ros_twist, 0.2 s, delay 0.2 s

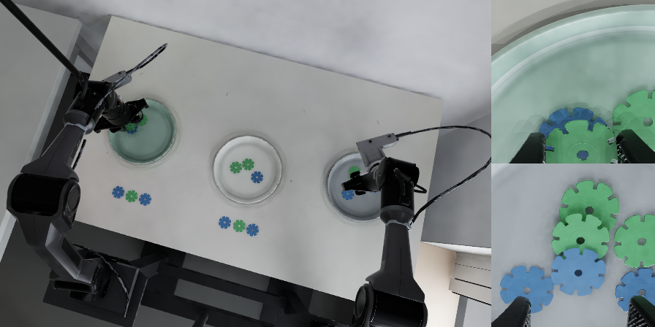R 403 -280 69, 0 1 -100, 53 -85 -1, 43. L 382 349 30, -3 -1 -100, 72 -70 -2, 32. Camera 224 -37 986, 15 6 -99, 29 -96 -1

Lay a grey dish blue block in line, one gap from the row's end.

right_twist: {linear: {x: 0.000, y: 0.002, z: -0.002}, angular: {x: 0.00, y: 0.00, z: 0.01}}
right_gripper: {position: 0.043}
left_twist: {linear: {x: 0.002, y: 0.002, z: -0.005}, angular: {x: 0.00, y: 0.00, z: 0.00}}
left_gripper: {position: 0.025}
